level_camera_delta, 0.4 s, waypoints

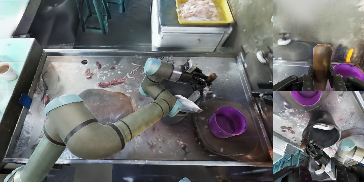R 406 487 262, -45 77 45, -70 0 -71, 43. L 346 695 422, 94 35 -3, -2 -4 -100, 32. Camera 1015, 0 88 47, 100 0 0

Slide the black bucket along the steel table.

R500500500500500500501 L499529500500500500468
